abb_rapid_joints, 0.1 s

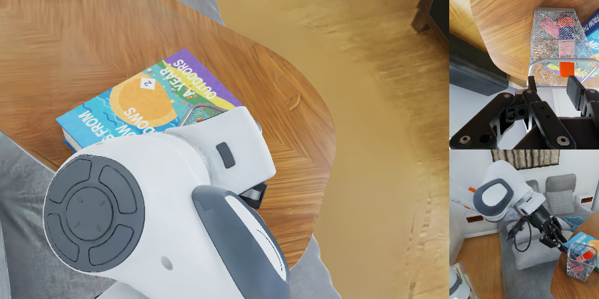R joints -44 -21 4 -143 -37 156 58, 417 -373 170, 31 -59 -75, 92 39 6, 39. Camera 119 -84 760, 42 -43 -80, -71 -70 0
MoveAbsJ [-44.1,-21.5,4.2,-143.0,-37.0,155.8,58.4], vmax, fine, tool0;
g_MoveTo 39.4;

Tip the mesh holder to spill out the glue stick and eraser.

MoveAbsJ [-47.4,-19.1,6.1,-141.4,-41.5,157.4,63.8], vmax, fine, tool0;
g_MoveTo 39.6;
